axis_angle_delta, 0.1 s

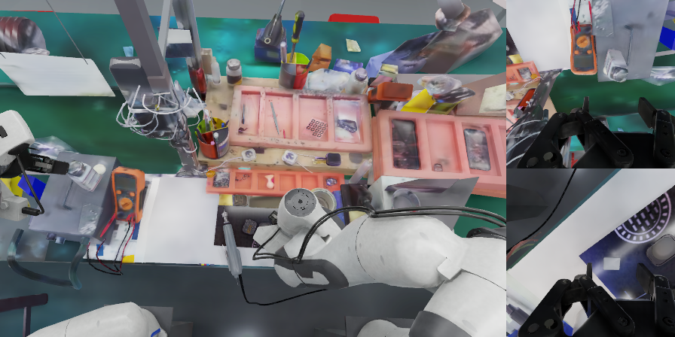R 297 -77 36, -1 -3 -100, 63 78 -2, 60. L 356 487 384, 31 -5 -95, 16 99 1, 67. Camera 74 35 1075, 39 0 -92, 4 -100 2

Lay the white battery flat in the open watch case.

right position: 0.1 -0.1 -1.5; rotation: 0.90 -0.26 0.35 1.6; gripper: 6.0
left position: 0.0 0.0 0.0; gripper: 6.8
